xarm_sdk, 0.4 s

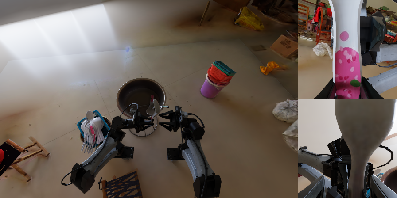R 122 -52 734, 4 98 17, 98 -1 -20, 51. L 124 1 681, 6 -99 13, -96 -2 26, 25. Camera -133 8 1352, 52 2 -85, 3 -100 0
right.set_servo_cartesian([121.6, -51.9, 733.7, -49.2, -74.6, -42.2])
right.set_gripper_position(443)
left.set_servo_cartesian([124.3, 0.5, 680.6, 63.2, -72.9, 29.1])
left.set_gripper_position(218)

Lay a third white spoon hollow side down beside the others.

right.set_servo_cartesian([123.1, -52.3, 732.9, -51.0, -74.0, -40.8])
right.set_gripper_position(449)
left.set_servo_cartesian([115.7, 2.1, 693.2, 53.1, -74.3, 37.3])
left.set_gripper_position(0)
